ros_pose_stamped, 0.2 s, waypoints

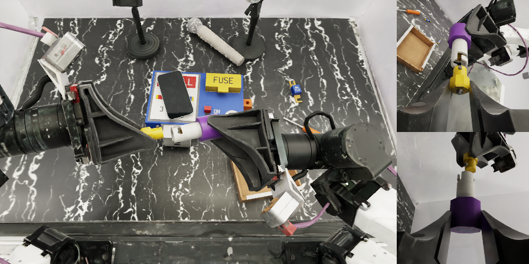R 175 -24 338, -7 99 15, 5 -14 99, 36. L 157 79 360, 28 -95 -16, -62 -30 72, 22. Camera -2 1 717, 42 0 -91, 0 -100 0
right_pose: {position: {x: 0.1754, y: -0.0240, z: 0.3376}, orientation: {x: 0.012, y: -0.653, z: -0.756, w: 0.041}}
right_gripper: {position: 0.0358}
left_pose: {position: {x: 0.1570, y: 0.0786, z: 0.3598}, orientation: {x: 0.741, y: -0.175, z: 0.321, w: 0.564}}
left_gripper: {position: 0.0217}

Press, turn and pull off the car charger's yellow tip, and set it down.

right_pose: {position: {x: 0.1757, y: -0.0241, z: 0.3378}, orientation: {x: 0.012, y: -0.653, z: -0.756, w: 0.040}}
right_gripper: {position: 0.0000}
left_pose: {position: {x: 0.1604, y: 0.0780, z: 0.3563}, orientation: {x: 0.751, y: -0.167, z: 0.313, w: 0.557}}
left_gripper: {position: 0.0000}
